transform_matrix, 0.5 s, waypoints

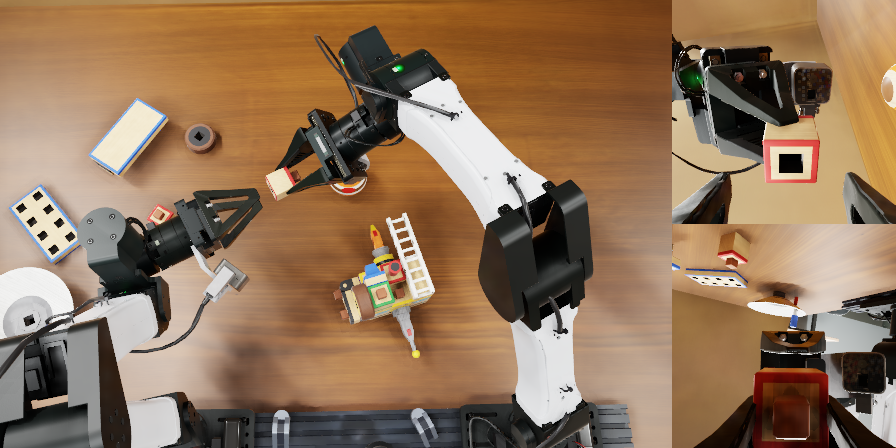R 333 89 184, -35 80 -48, -88 -46 -14, 31. L 300 142 180, 46 -89 -2, 12 8 -99, 55. Camera 33 30 903, 31 0 -95, -2 -100 0
right matrix: 0.333 -0.876 -0.350 0.333 -0.372 -0.463 0.805 0.089 -0.866 -0.138 -0.480 0.184; gripper: 0.031
left matrix: -0.881 0.118 0.457 0.300 -0.451 0.079 -0.889 0.142 -0.141 -0.990 -0.017 0.180; gripper: 0.055

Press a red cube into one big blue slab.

right matrix: 0.334 -0.876 -0.349 0.333 -0.372 -0.463 0.805 0.089 -0.866 -0.139 -0.480 0.184; gripper: 0.020
left matrix: -0.875 0.118 0.469 0.317 -0.463 0.075 -0.883 0.122 -0.139 -0.990 -0.012 0.178
